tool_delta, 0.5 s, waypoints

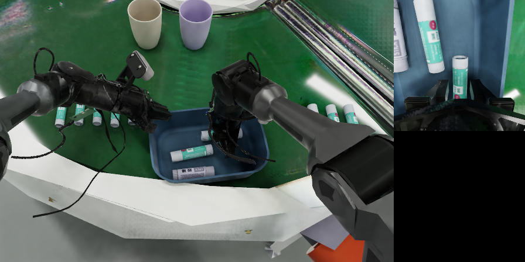R 88 690 371, -1 99 10, -12 -10 99, 30. L -36 663 398, 78 61 12, -40 33 86, 3. Camera 730, 5 88 47, 100 -6 0

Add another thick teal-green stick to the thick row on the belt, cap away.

R499499516500500500499 L500500500500500500497
